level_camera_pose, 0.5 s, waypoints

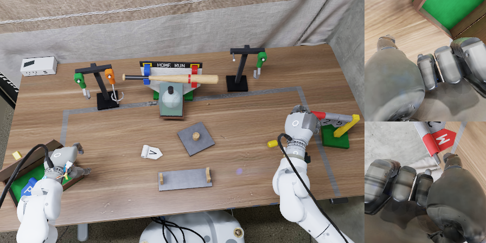R 429 857 466, 72 55 42, -5 65 -76, 37, tips -52 -136 240, -48 -182 240, -21 -138 141, 0 -139 138, 20 -145 131. L -343 923 334, 5 99 12, -49 -8 87, 59, tips -58 127 237, -57 197 237, -21 140 139, 0 142 135, 20 148 127. Camera 1030, 0 88 47, 100 0 0
R607714367572555542495565424037t500500500i500500500m500500500r500500500l500500500 L414731333505599512451492587059t500500500i500500500m500500500r500500500l500500500

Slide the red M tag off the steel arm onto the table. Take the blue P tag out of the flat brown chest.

R612715369579546541491575434041 L379739318498599517426487566057t500499500
